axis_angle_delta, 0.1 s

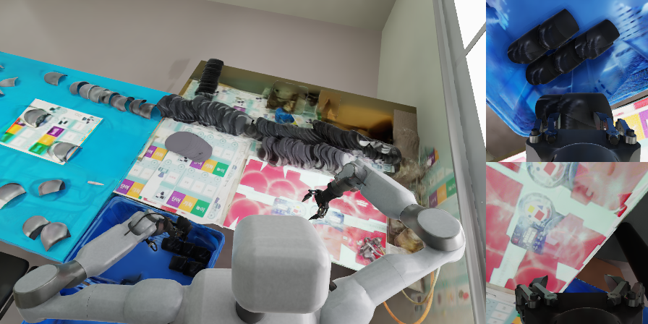R 430 -258 198, -12 49 -86, -97 -23 0, 89. L 369 316 89, 26 -27 -93, 72 69 0, 52. Camera -88 24 1332, 56 0 -83, 2 -100 1

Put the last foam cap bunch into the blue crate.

right position: 0.0 0.0 0.0; rotation: -0.11 0.53 0.84 0.1; gripper: 8.9
left position: -1.6 2.3 -2.1; rotation: 0.55 0.61 0.58 7.0; gripper: 1.2
